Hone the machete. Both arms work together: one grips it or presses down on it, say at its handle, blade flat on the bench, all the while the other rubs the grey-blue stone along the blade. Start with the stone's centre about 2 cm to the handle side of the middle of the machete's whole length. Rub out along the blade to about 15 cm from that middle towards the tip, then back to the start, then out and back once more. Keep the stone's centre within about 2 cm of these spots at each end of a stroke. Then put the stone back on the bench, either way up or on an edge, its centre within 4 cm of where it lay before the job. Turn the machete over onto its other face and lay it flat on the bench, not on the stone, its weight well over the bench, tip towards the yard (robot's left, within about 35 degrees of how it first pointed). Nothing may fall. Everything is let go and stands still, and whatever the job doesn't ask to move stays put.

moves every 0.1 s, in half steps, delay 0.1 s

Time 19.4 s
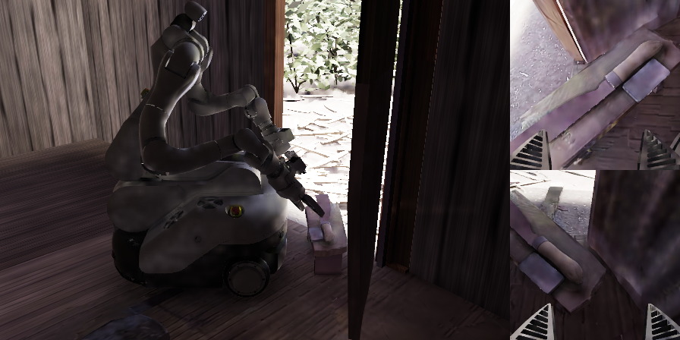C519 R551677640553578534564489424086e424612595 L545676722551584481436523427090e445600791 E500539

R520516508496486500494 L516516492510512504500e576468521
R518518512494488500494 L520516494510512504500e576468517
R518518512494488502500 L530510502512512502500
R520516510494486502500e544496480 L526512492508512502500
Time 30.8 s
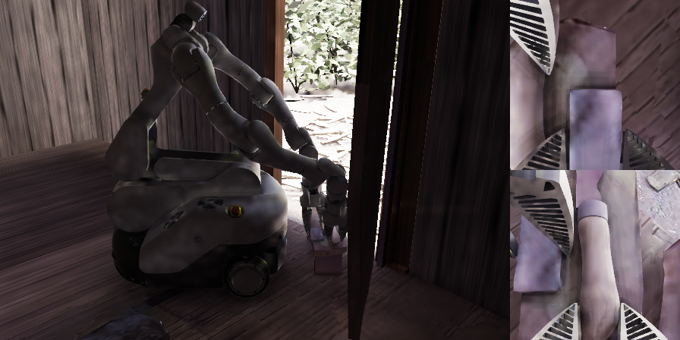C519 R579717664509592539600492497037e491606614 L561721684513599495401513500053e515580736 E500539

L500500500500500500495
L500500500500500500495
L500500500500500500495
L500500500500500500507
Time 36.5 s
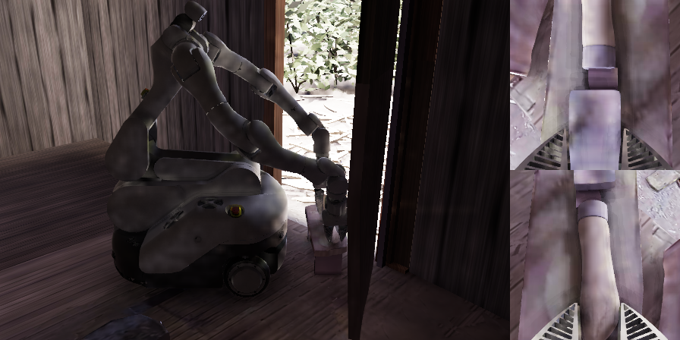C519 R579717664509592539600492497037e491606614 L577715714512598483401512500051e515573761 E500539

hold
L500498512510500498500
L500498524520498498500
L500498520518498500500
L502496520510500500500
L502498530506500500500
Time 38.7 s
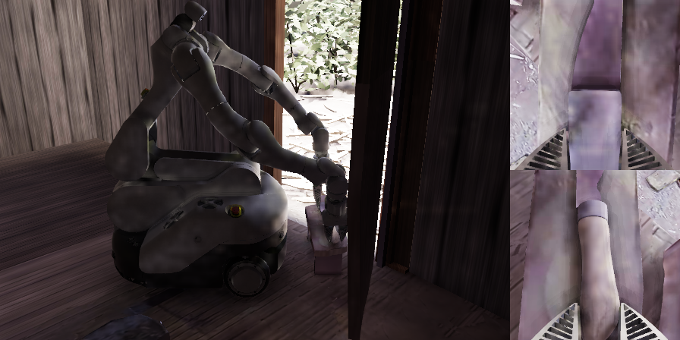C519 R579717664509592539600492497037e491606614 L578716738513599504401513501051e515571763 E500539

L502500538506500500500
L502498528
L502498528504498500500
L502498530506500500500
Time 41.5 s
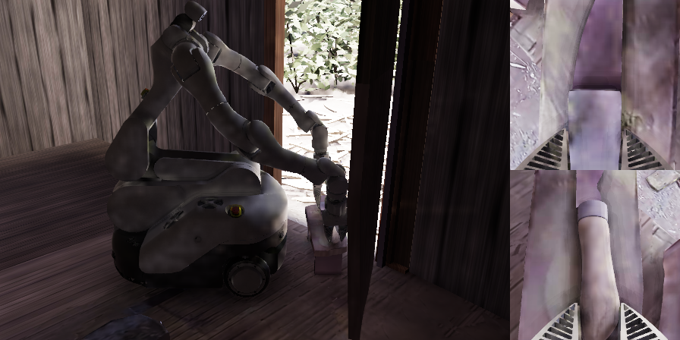C519 R579717664509592539600492497037e491606614 L578716739513599496401513501051e513571768 E500539

L496500468494500500500
L496500476
L496498472496500502500
L498498466494502502500
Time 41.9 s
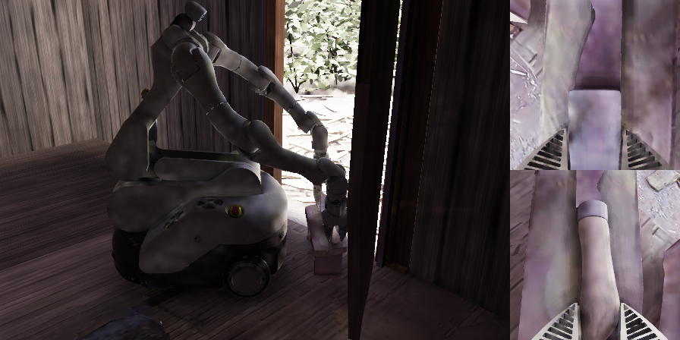C519 R579717664509592539600492497037e491606614 L578716734513599493401513501051e513572768 E500539

L498498468
L496500468496500500500
L496500474e494510500
L496500474496500500500e494510500
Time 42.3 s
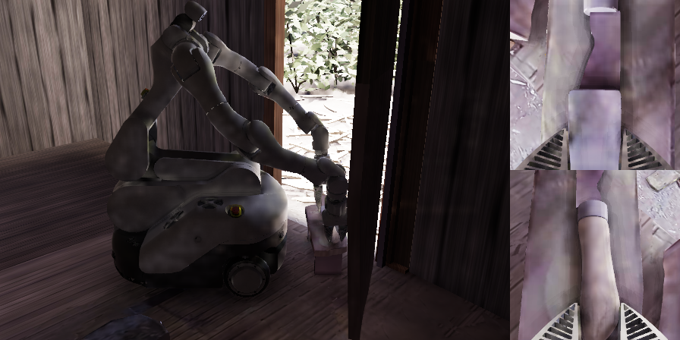C519 R579717664509592539600492497037e491606614 L578715728513599490401513501051e513572766 E500539

L490504474496500502500
L494500468494500502500
L496498466494500502500
L498500476
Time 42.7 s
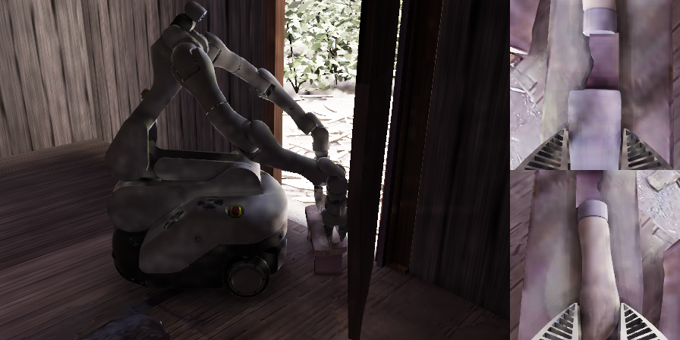C519 R579717664509592539600492497037e491606614 L577715723513598487401513501051e513574765 E500539

L498500474496500500500
L496498470494500500500
L496498466
L496498464494500500500
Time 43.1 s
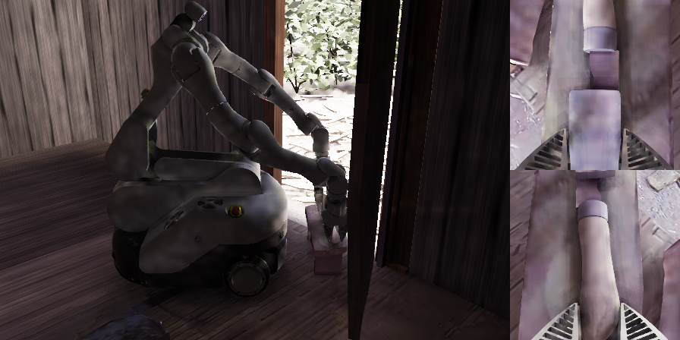C519 R579717664509592539600492497037e491606614 L577715718513598484401513501051e513574764 E500539

L498498472
L496500500508498502500
L498500518520498502500
L502498524520498500500
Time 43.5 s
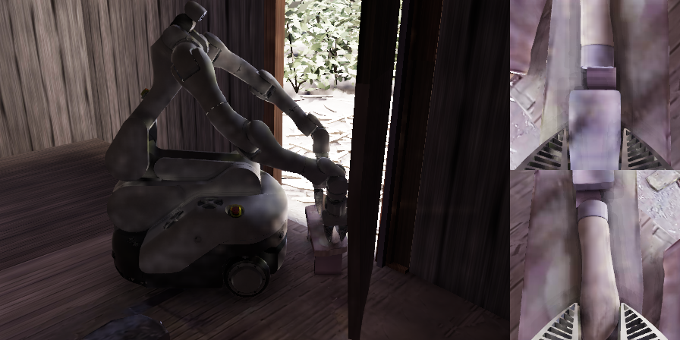C519 R579717664509592539600492497037e491606614 L577715715512598487401512501051e514575762 E500539

L506496524512498498500
L504498530506500500500
L502500532504500500500
L502500534506500500500
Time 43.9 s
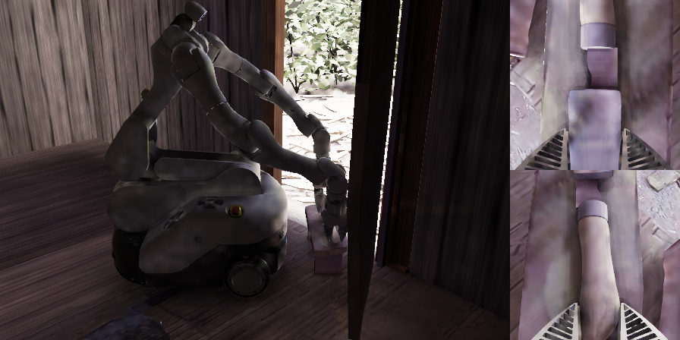C519 R579717664509592539600492497037e491606614 L577715720512599494401512501051e515574760 E500539

L502500526
L502498526504498500500
L502498534506498500500
L502500536506500500500
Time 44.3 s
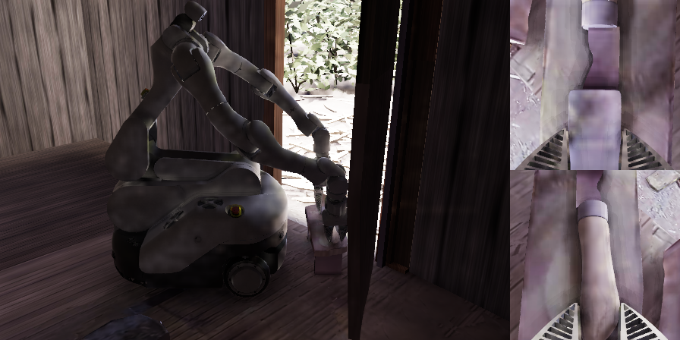C519 R579717664509592539600492497037e491606614 L577715725512599497401512501051e515574761 E500539

L502500534506500500500
L500500528
L502500528504498500500e494504512
L502500532
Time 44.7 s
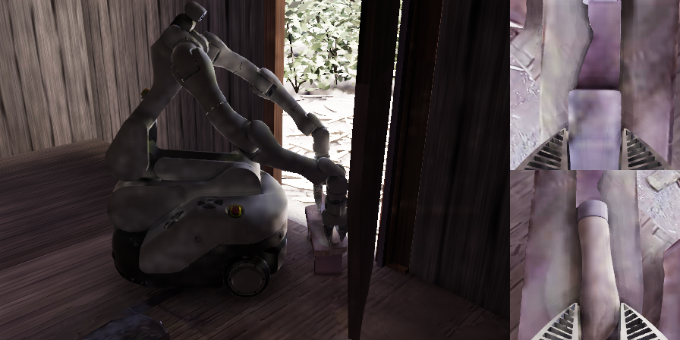C519 R579717664509592539600492497037e491606614 L577716730512599500401512501051e515573762 E500539

L494504532504498500500
L498502534506500500500
L498500526
L500500530506498500500
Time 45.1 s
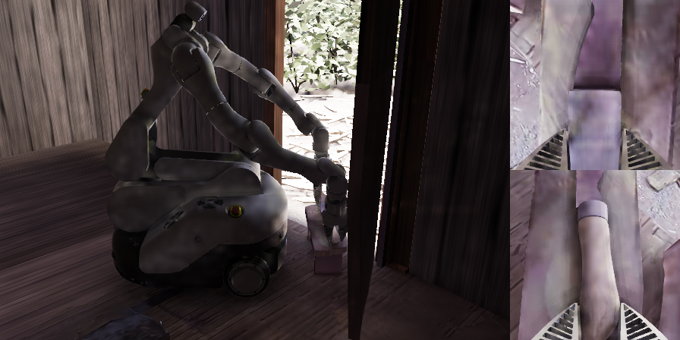C519 R579717664509592539600492497037e491606614 L578716736513599502401513501051e514574764 E500539

L502500532
L502500534506500500500
L502498538506500500500
L502498526
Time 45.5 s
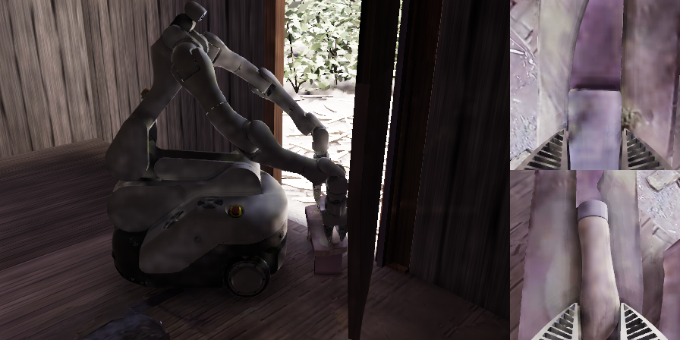C519 R579717664509592539600492497037e491606614 L578716742513599506401513501051e513573765 E500539

L502498526504500500500
L500500530506500500500
L502500534
L502498538506498500500
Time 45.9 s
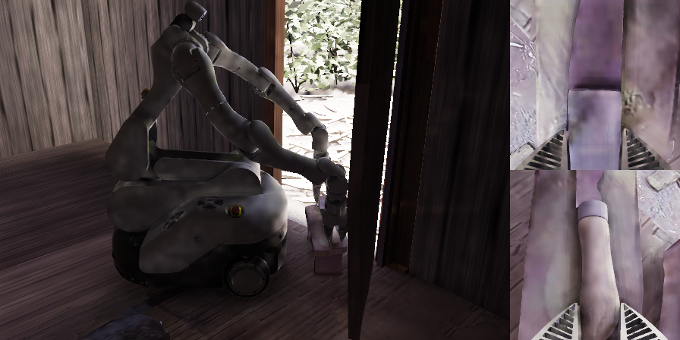C519 R579717664509592539600492497037e491606614 L578716746513599508401513502051e513573766 E500539

L502498530
L502498528
L502500534504498500500
L502500536
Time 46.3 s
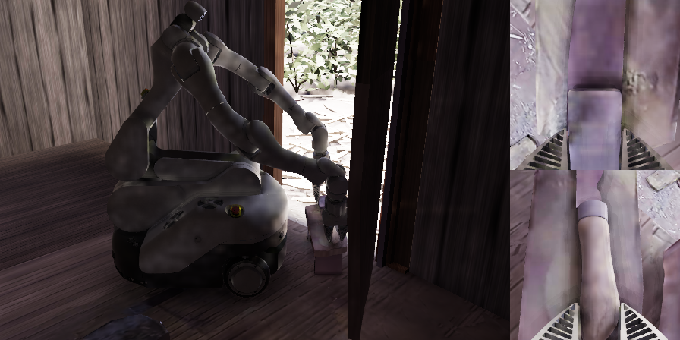C519 R579717664509592539600492497037e491606614 L578716752513599511401513501051e513572767 E500539

L500500534504500502500
L500498528
L502498502494502500500
L500500482484502500500
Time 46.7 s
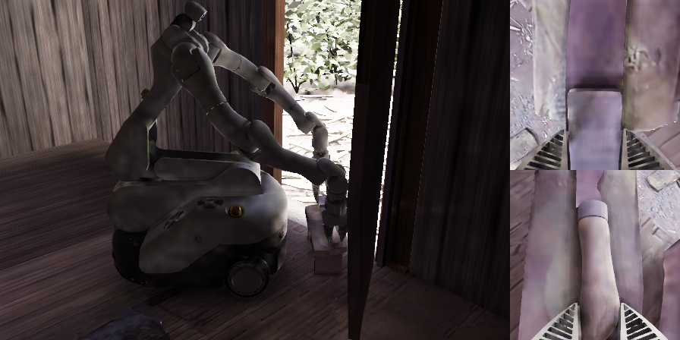C519 R579717664509592539600492497037e491606614 L578716757512599512401512501051e513572768 E500539

L498500478482502500500
L496500478490502500500
L496500470494500500500
L496500466494500500500
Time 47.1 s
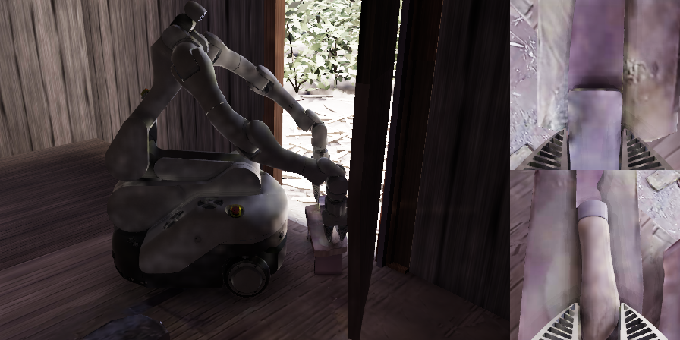C519 R579717664509592539600492497037e491606614 L578716753513599503401513501051e511572771 E500539

L496500468
L498500476496500500500
L498498474
L498498470494500502500
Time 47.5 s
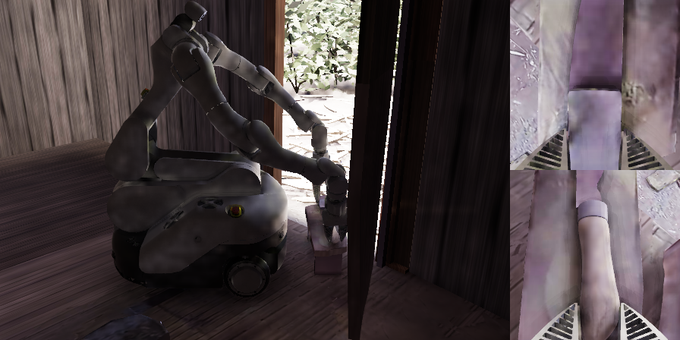C519 R579717664509592539600492497037e491606614 L578716747513599500401513502051e511572771 E500539

L498500466494500502500
L498500468494500500500
L496500474e496510500
L496500474
